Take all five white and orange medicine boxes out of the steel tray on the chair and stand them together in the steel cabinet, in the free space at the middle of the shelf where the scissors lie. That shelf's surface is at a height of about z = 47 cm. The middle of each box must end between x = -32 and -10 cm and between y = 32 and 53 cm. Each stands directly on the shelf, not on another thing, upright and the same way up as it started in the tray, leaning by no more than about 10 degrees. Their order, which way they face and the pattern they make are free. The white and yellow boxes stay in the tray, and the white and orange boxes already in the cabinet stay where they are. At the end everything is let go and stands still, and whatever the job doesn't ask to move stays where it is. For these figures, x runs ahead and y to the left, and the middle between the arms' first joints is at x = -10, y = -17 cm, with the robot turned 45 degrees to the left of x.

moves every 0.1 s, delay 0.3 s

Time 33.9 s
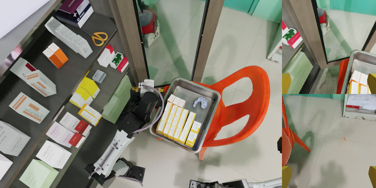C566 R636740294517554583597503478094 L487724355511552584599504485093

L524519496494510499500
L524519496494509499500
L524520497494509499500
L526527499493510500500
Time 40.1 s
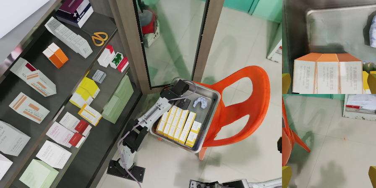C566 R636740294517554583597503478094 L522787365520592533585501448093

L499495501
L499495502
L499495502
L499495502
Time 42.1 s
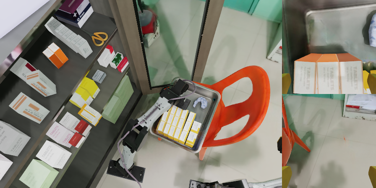C566 R636740294517554583597503478094 L522787365521592533584500446093

L500497500
L500497500
L499498500
L498499501
L498504501
L498509500
L498518498
L497525495
L495525494497500503500
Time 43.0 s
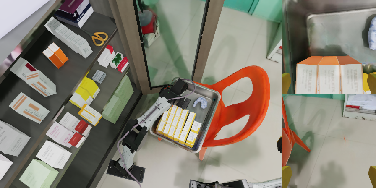C566 R636740294517554583597503478094 L523786367523591536584500446093

L495525494497500503500
L495526494496500503500
L495527493496500504500
L495527494496500504500
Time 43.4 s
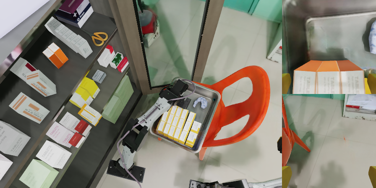C566 R636740294517554583597503478094 L524788368524590537584499446093

L495527494496500504500
L495529493495500504500
L495531493495500504500
L494531493495500505500
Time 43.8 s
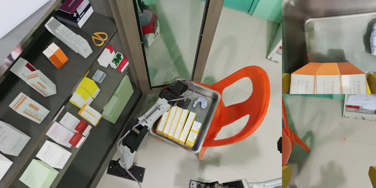C566 R636740294517554583597503478094 L524790368525589538584499446093

L494530492494500505500
L494528492494500505500
L494528492494500505500
L494528492494500505500
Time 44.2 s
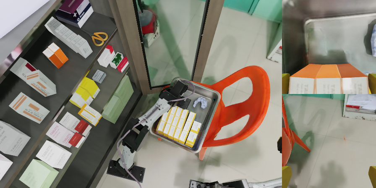C566 R636740294517554583597503478094 L524791368525589538584499446093

L494528492494500505500
L495526493495500505500
L496521494496500504500
L498511496498500502500
L499505498
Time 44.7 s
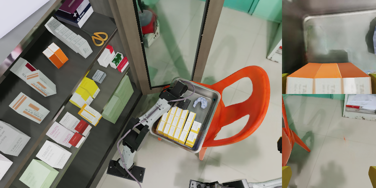C566 R636740294517554583597503478094 L523795367523590536584500446094

L499504498
L499504498
L499504498
L499503498
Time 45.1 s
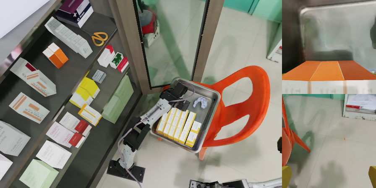C566 R636740294517554583597503478094 L523797367523591534584499446094

L499503498
L499503498
L499503498
L499504498
L499503498
L499503498
L499503498
L499503498
L499502499
L499502499
L499502499
L499502499
L499502499499500501484
L499502499499500501484
L499502499499500501490
L499503499499500501495
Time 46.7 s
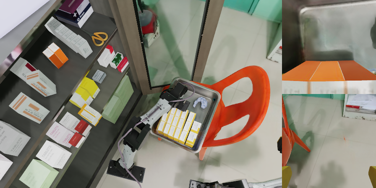C566 R636740294517554583597503478094 L523797367523591534584499446088

L499503499499500501495
L499503499499500501495
L500497500500500500506
L501492502501500500500
L502479504503499498500
L504465507506499497500
L504444506509499495500
L505423507512499493500
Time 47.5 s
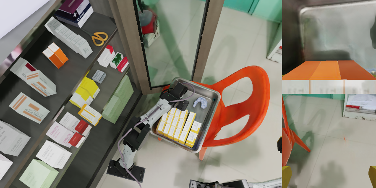C566 R636740294517554583597503478094 L523797366523591534584499446082

L507426508512500492500
L508409508515500489500
L509420508514500489500
L508409508516500488500
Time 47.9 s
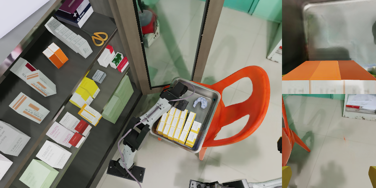C566 R636740294517554583597503478094 L521792365519592533585501447082

L508422508515500489500
L506414500514502490500
L505426499512502491500
L504416494513504490500
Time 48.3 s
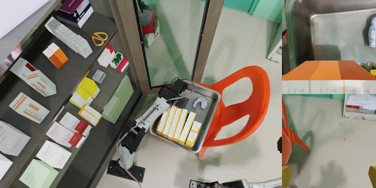C566 R636740294517554583597503478094 L521781366522590537585501447082

L505426495512504490500
L505437483509508492500
L503450471504512495500
L503458470503512496500
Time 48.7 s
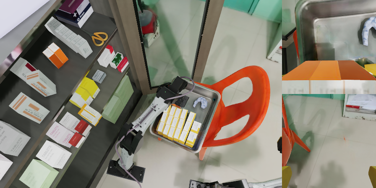C566 R636740294517554583597503478094 L520771364522590537584501446082

L505470474503511495500
L504482476502510496500
L503485480502508496500
L505490488503506495500
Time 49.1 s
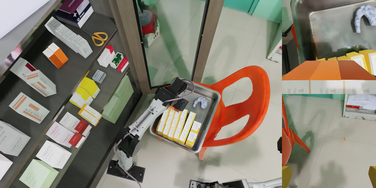C566 R636740294517554583597503478094 L519768356523592532579501438082

L505490494505504494500
L505489497506503494500
L505486497506502494500
L506485498505502494500
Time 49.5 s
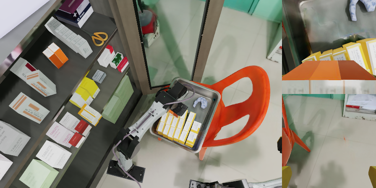C566 R636740294517554583597503478094 L518775352522594526575501434082

L506488498504502494500
L506490498504502495500
L506492498503502495500
L506495498503502496500
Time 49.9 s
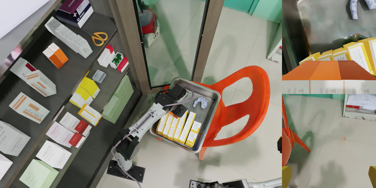C566 R636740294517554583597503478094 L518776351523593528575501434082

L506498499502502496500
L506499499502501497500
L506499498501501497500
L506499498
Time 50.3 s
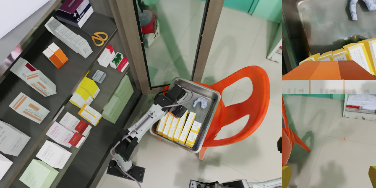C566 R636740294517554583597503478094 L518776351525592529575501434082

L506499498
L506499498
L506499498
L506499498
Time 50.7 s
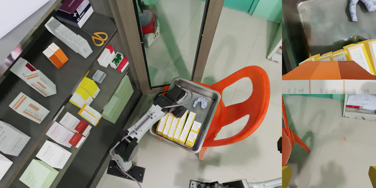C566 R636740294517554583597503478094 L518776351525592530575501434082

L506499498
L506499498
L503499499500501499500
L501500500499500499500
L501499500499500499514
L502499500499500499513
L503499499500501499508
L504496500
L504494500
L504493500501501497500
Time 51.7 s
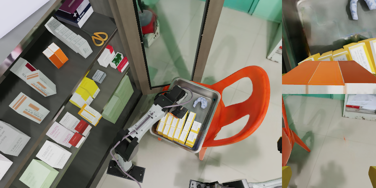C566 R636740294517554583597503478094 L518778351524593528575501434093

L504493500503501496500
L504493500504501494500
L503492499509501491500
L503486499513501487500
L501480497517501484500
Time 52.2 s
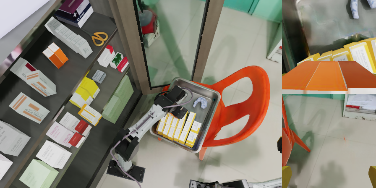C566 R636740294517554583597503478094 L518780351524593528575501434093

L501478497519501483500
L501480496519501482500
L500483496519501483500
L499484495518501483500
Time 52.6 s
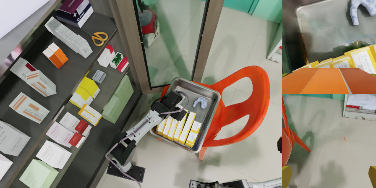C566 R636740294517554583597503478094 L518782352536583542575501434093

L499485495518500484500
L499486496518500484500
L499486496518500484500
L499487496518500484500
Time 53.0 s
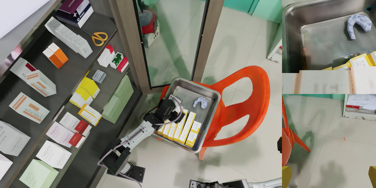C566 R636740294517554583597503478094 L518781352551565557575500434093

L498487496518500484500
L498488496517500485500
L499491496516500486500
L500497497513500489500
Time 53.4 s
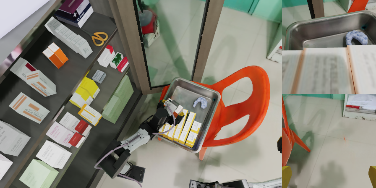C566 R636740294517554583597503478094 L518780351561541568575500433093

L500501497510500491500
L501499498509500493500
L501497498508500494500
L502496499506500495500
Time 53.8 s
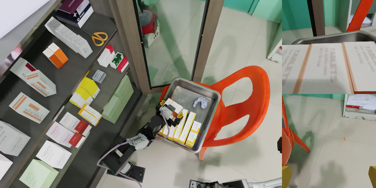C566 R636740294517554583597503478094 L517779350566519573575499433093

L502495499505500496500
L502494499504500497500
L502493499503500498500
L502492500502500499484
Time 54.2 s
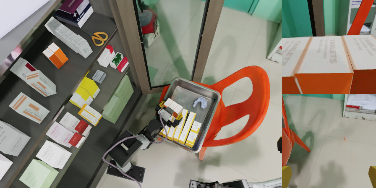C566 R636740294517554583597503478094 L516780350566510574575499433093

L502491500502500498484
L502491500502500498489
L502491500502500499493
L502491500502500498493
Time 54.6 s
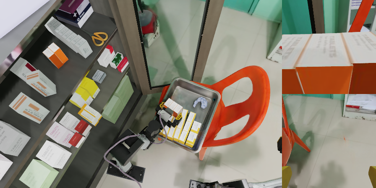C566 R636740294517554583597503478094 L516780350566510574575499433085

L502491500502500498493
L502491500
L502491500
L502491500
L502491500
L502491500
L502491500
L502491500
L502491500
L502492500
L502492500
L502492500
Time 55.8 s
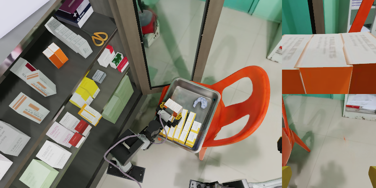C566 R636740294517554583597503478094 L516780350566510574575499434085

L502492500
L502492500
L502492500
L502492500
L502492500
L502493501
L502493501
L501493501
L501493501
L501493501
L501493501
L501493501
L501493501
L501494501
L501494501
L501494501
L501489501502500499506
L501483501
L501469502
L502456502503500498500
L500436504505500496500
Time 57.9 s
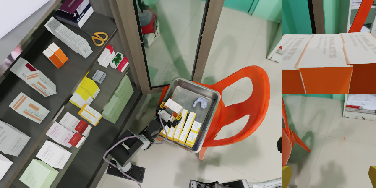C566 R636740294517554583597503478094 L516780349566511574575499434085

L498420506507499495500
L491414507508497494500
L485413508508495494500
L474418510507493495500
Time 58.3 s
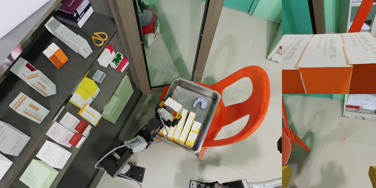C566 R636740294517554583597503478094 L515771348566515574575499434085

L467421512507491495500
L464421511507490495500
L464421510507490496500
L462422510507490496500
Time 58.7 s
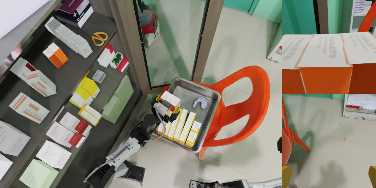C566 R636740294517554583597503478094 L509746349562512578579499438085

L460423509508489496500
L457425507507488497500
L455428505507487497500
L452430505507486498500
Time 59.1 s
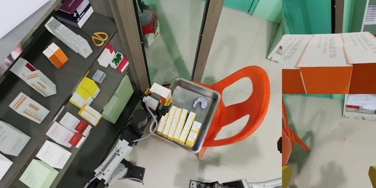C566 R636740294517554583597503478094 L496726352552509585585499447085

L450432504507485498500
L447436503506484499500
L445439502505483499500
L443444502505482500500
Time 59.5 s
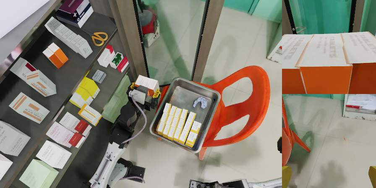C566 R636740294517554583597503478094 L481707354540507591592499460085

L442449504504481500500
L442454504503481500500
L442455504502481501500
L447463504502483501500
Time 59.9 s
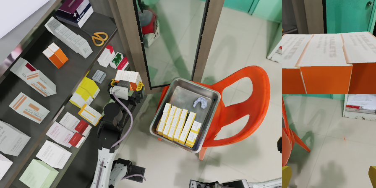C566 R636740294517554583597503478094 L462689353521504598598499479085

L453469504503485501500
L458477504502487501500
L471484505501492501500
L470488506501492501500
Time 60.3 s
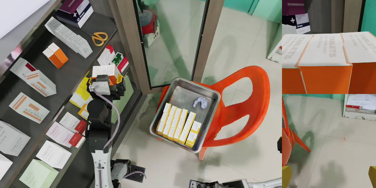C566 R636740294517554583597503478094 L443678353498503600600499502085

L465491506501490501500
L457492506501487501500
L468493505501491501500
L468495506501491501500
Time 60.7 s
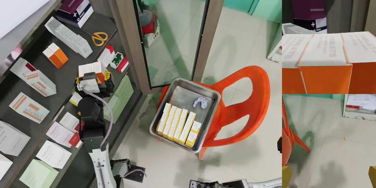C566 R636740294517554583597503478094 L431674354486503599599499514085

L464496507501490501500
L456497508501487501500
L466497508501490501500
L469498515501492501500
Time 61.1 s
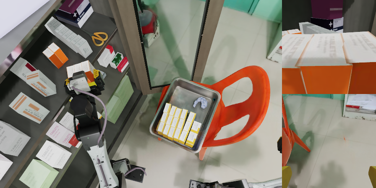C566 R636740294517554583597503478094 L420675355474504596596499526085

L467497522502493502500
L465499526502492502500
L469504529500494501500
L476504527500496501500
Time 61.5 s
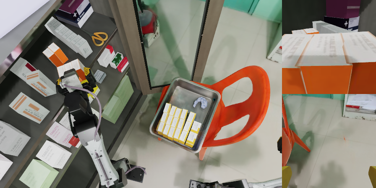C566 R636740294517554583597503478094 L410676358465503594594499535085

L480500523501497501500
L485496515502498502500
L487497510502498502500
L489499506501498501500
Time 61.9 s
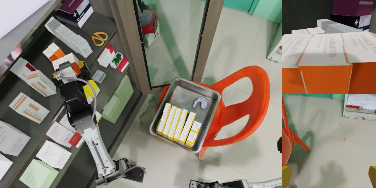C566 R636740294517554583597503478094 L404680368463506593593499537085

L490504506
L489507507499498500500
L489510508
L489515509497498499500
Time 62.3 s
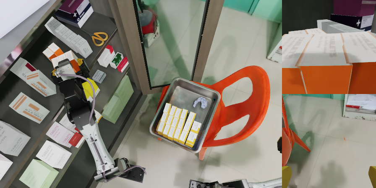C566 R636740294517554583597503478094 L403680370462505593593499538085

L489518509496498499500
L489516508496498499500
L489513507497498499500
L490511506
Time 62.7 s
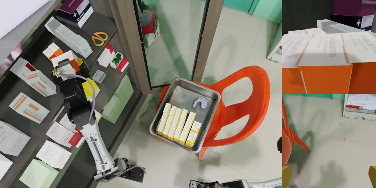C566 R636740294517554583597503478094 L403681370462505593593499538085

L490511506
L490511506
L490510506
L490509506
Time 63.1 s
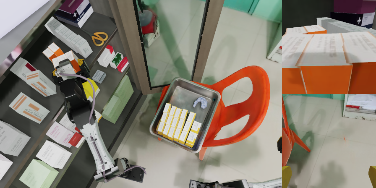C566 R636740294517554583597503478094 L403682371462506592593499538085

L491508505
L494506505
L496504503
L496504503
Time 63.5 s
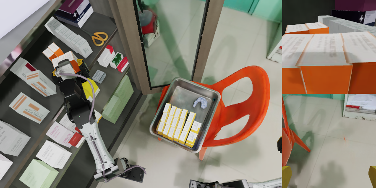C566 R636740294517554583597503478094 L401684371462507592592499539085

L496504503
L496504503
L496504503
L496504503
L496504502
L497504502
L498503502
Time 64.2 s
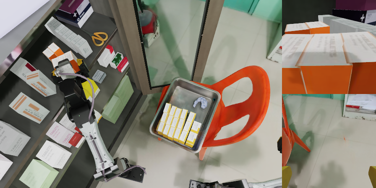C566 R636740294517554583597503478094 L401684372461507592592499539085

L499503502
L499503502
L499503502
L499503502
L499503502
L499503502
L499503502
L499503501
L499504501499500500490
L500506500
L500506500500500500514
L500506500500500500511
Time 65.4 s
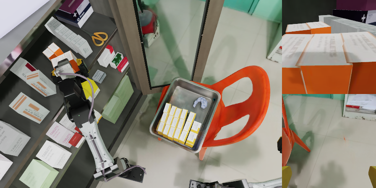C566 R636740294517554583597503478094 L400684372461507592592499539084

L501505499499500500507
L502502497
L502501497
L502501497
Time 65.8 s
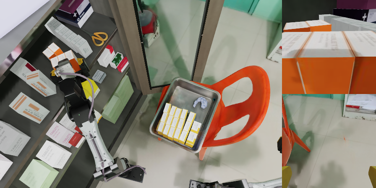C566 R636740294517554583597503478094 L400685373461507592592499539093

L504500493
L506499489
L510497480
L514494471
L519489461
L521487458503501501500
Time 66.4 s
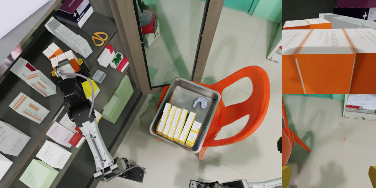C566 R636740294517554583597503478094 L400686372461508592592500540093

L517487467503501501500
L516490472
L513496478501501500500
L513497480
